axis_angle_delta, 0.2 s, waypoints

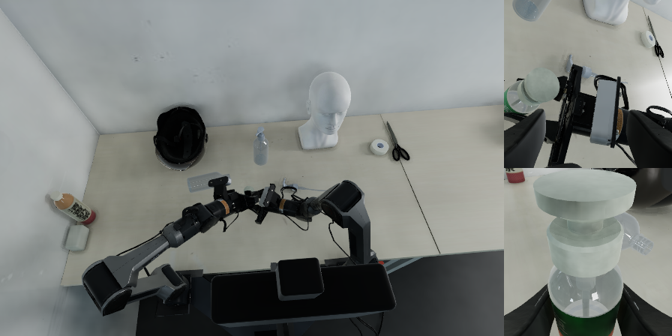R 283 33 85, 41 85 -33, 90 -44 -1, 45. L 230 37 229, 53 -59 -61, -22 -79 57, 61. Camera -161 33 1050, 52 -2 -85, -7 -100 -2

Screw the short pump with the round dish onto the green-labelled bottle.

right position: -2.3 2.8 -1.9; rotation: -0.67 0.25 -0.69 2.1; gripper: 3.9
left position: -1.0 1.4 0.2; rotation: 0.14 0.84 0.52 11.9; gripper: 6.2
